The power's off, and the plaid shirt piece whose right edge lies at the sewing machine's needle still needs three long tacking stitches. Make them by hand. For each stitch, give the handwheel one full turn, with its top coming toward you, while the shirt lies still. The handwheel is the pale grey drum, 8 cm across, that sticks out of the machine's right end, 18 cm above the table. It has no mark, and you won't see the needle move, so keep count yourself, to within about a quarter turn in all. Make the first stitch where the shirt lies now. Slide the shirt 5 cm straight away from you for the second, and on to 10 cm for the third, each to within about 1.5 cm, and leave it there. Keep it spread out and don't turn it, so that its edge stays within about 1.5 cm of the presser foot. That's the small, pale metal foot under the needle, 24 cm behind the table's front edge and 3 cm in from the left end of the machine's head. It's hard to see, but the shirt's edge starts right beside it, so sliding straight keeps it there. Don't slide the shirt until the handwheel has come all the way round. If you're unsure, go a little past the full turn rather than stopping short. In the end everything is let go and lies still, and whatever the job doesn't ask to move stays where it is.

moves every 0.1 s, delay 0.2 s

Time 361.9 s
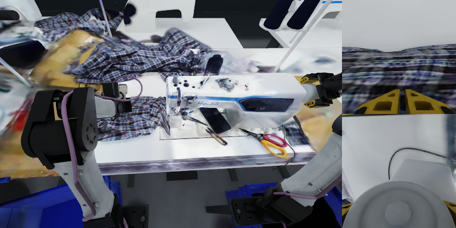C555 R644608355487592536505537407079 L441645368496571570600500505005

R504483523535497498490
R504481522538497498490
R504480521538497498490
R504478520538497498490
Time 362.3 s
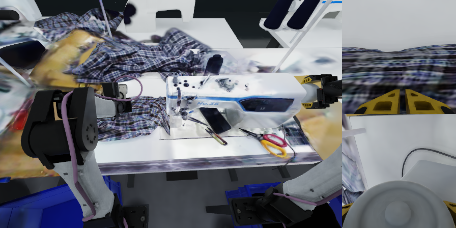C555 R644607356486580559505560420079 L441645368496571570600500505005

R504477518538498498490
R503475517539498497490
R503473515539498497490
R504471513538498497490
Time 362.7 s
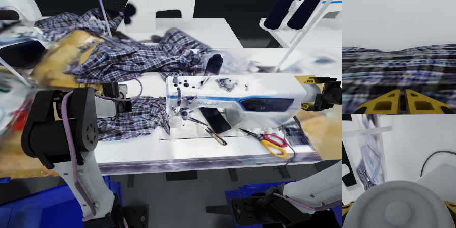C555 R644606357484559579503581441079 L441645368496571570600500505005

R504469511538499496490
R503467509538499496490
R502465506538500495490
R501464504537500495490
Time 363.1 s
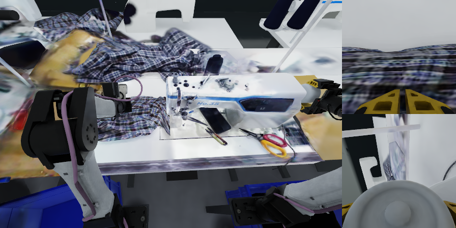C555 R644605358483535592502593465079 L441645368496571570600500505005

R499464501537500495490
R499471499533501497490
R498477498529501498490
R499487499520502499490
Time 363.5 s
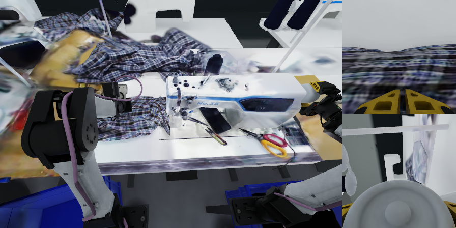C555 R644603358482509598500600491079 L441645368496571570600500505005

R500498500511502501490
R500499499506503501516
R500500498504503501516
R500507497497502501513
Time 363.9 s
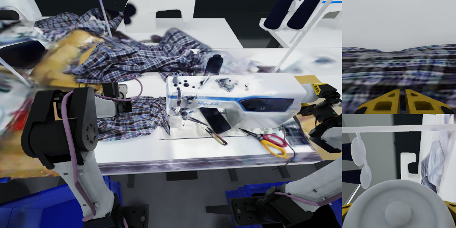C555 R644603358481492598499600508080 L441645368496571570600500505005

R497511496491501500500
R496514491484500500500
R494516485478499501500
R492516479473498501500
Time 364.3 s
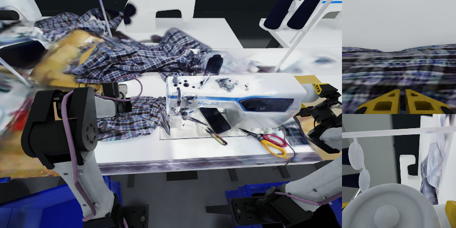C555 R645605358483495598496600504094 L441645368496571570600500505005

R492516474470498501500
R492512472469497501500
R491508471469497500500
R491504474469498499500
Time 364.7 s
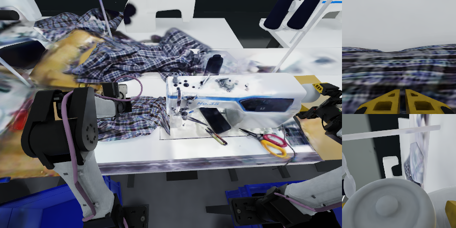C555 R645606355484518597496598481094 L441645368496571570600500505005

R491500476469498498500
R491498481469499498500
R491496484469499497500
R490499490469498497500
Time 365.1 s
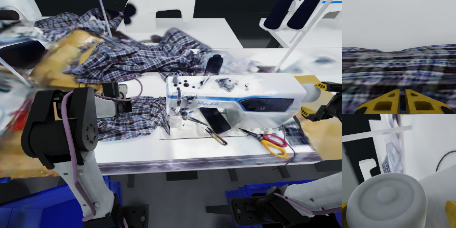C555 R647604350484548586497587451094 L441645368496571570600500505005

R489505494468497498500
R490516496467498500500
R490521495466499500500
R490521495468499500500
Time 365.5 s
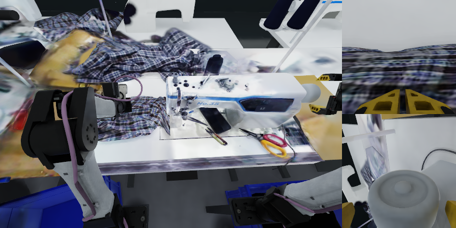C555 R646600352486569571501571430094 L441645368496571570600500505005

R490518496471498499500
R492513492479499500500
R493511492482499500500
R494509493485499500500
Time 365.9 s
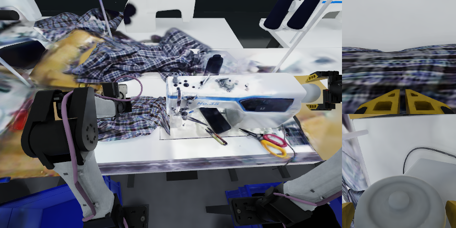C555 R645604354486584552502552415094 L441645368496571570600500505005

R496506497488499499500
R495506500491498499500
R496504501492498499500
R498503503494499499500
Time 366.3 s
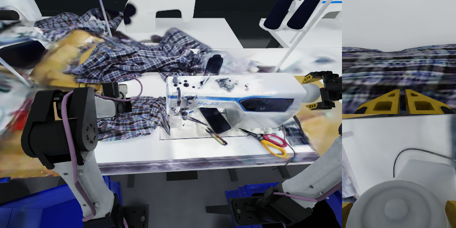C555 R645607354487591539504540409094 L441645368496571570600500505005

R498502503496499499500
R496502500497499500500
R496501498
R497500499
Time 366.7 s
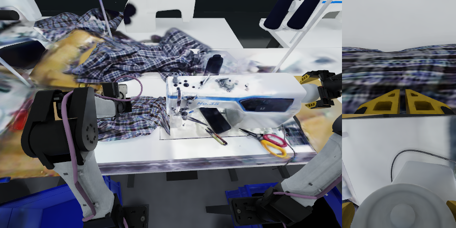C555 R645607356488592536505537407094 L441645368496571570600500505005

R497500499
R498500500
R498500500
hold
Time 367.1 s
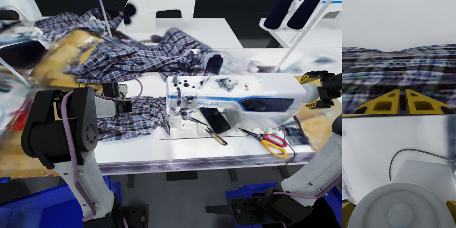C555 R645608355487593535505536407094 L441645368496571570600500505005

hold
hold
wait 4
R500501500500500500472
R499501500499500500472
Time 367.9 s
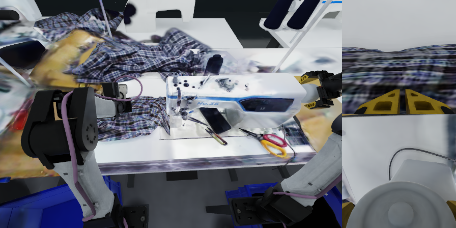C555 R644608355487593535505536407094 L441645368496571570600500505005

R503497508506500499485
R505493516513499498492
R505491518521498498492
R506488521528498498492
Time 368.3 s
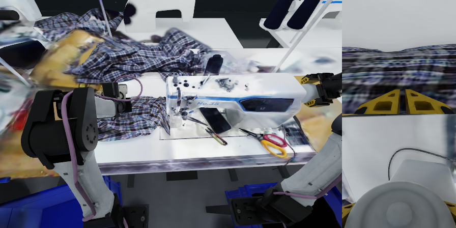C555 R644608355487593535506536407074 L441645368496571570600500505005

R506486522532498498490
R506484521534498498490
R505482520536498498490
R505480519537498498490
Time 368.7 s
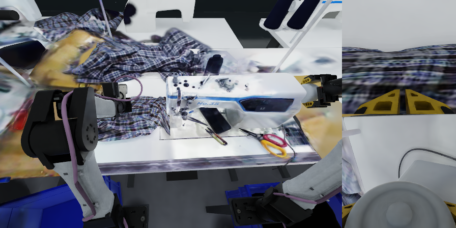C555 R644607356486583554505555417074 L441645368496571570600500505005

R505479518537498498490
R505477517537498498490
R505475515537498498490
R505474514537498497490
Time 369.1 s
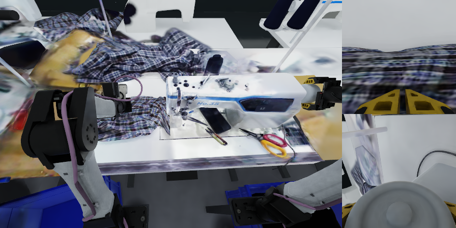C555 R644606357485564576504577436074 L441645368496571570600500505005

R504472512537499497490
R504470510537499497490
R503468508537499496490
R502466506537499496490
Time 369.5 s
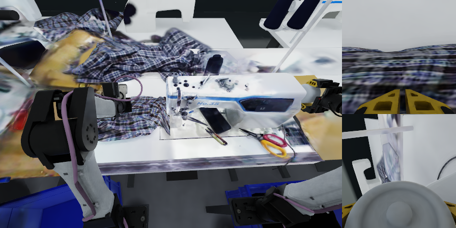C555 R644605358484539591502592461074 L441645368496571570600500505005

R501465503537499496490
R499465501537499496490
R498471499533500497490
R497478498529500498490
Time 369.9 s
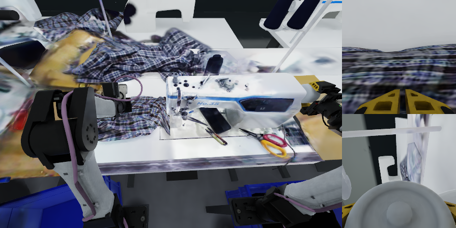C555 R644604358483515597501599485074 L441645368496571570600500505005

R498488499520500500490
R499499500511500501490
R499500499506501501521
R499500498503501501521
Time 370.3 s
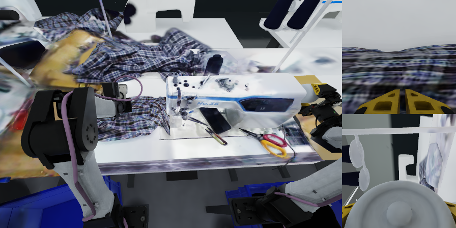C555 R644603358483492598499600507074 L441645368496571570600500505005

R499507497497500501515
R499511496491500500500
R498516491484499501500
R496516485478498502500
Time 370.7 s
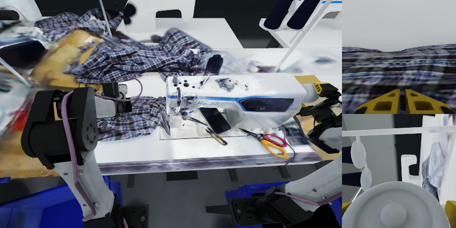C555 R644604358484493598497600507093 L441645368496571570600500505005

R494515478474497502500
R492515474471497501500
R492512472469496501500
R492509471468497501500
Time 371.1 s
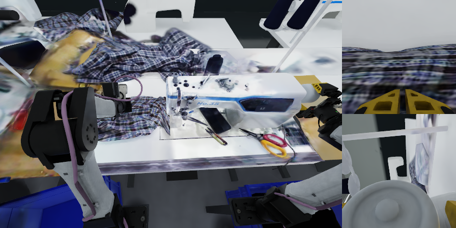C555 R645605355484514598496599485094 L441645368496571570600500505005

R494505474468498501500
R494502476468499500500
R495499480469499499500
R494498483469499498500
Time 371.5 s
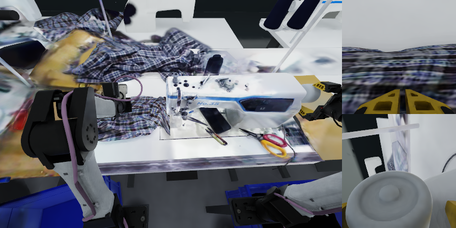C555 R645605351483542589497590457094 L441645368496571570600500505005

R494500489469499497500
R493507494468498498500
R493517496467499500500
R494520496467500501500
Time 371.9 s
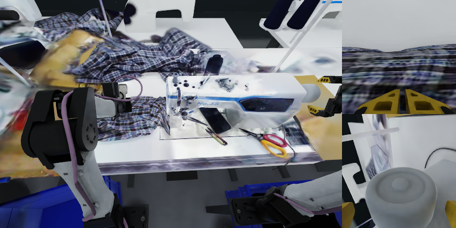C555 R646600350485562577501578438094 L441645368496571570600500505005

R494520495469500500500
R495518495471500499500
R496514492479500499500
R497512493482500500500
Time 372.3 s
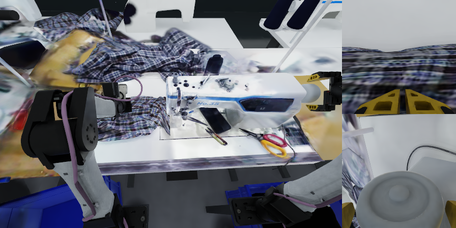C555 R644604354486583553503554416094 L441645368496571570600500505005

R499510493485500500500
R501507498488500499500
R499506500491500500500
R499505500493500500500
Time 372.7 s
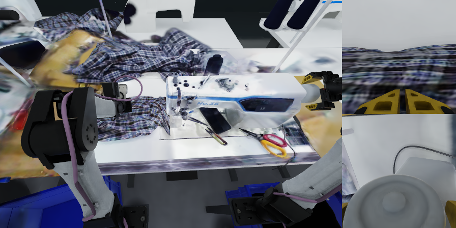C555 R644606354487590542504543410094 L441645368496571570600500505005

R501503503494500500500
R501503502496500499500
R500503501497500500500
R499503497
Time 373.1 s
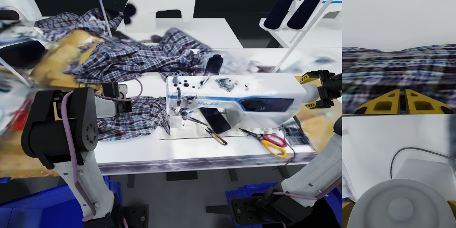C555 R644607356487592537506537407094 L441645368496571570600500505005

R500502498
R501502499
R502502500
R502502500
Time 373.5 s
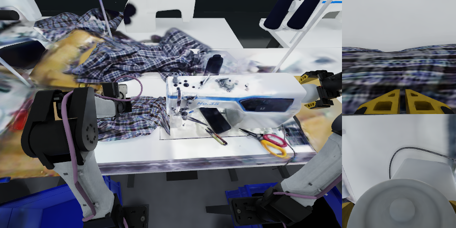C555 R644607355487593535506536407094 L441645368496571570600500505005

hold
hold
hold
hold
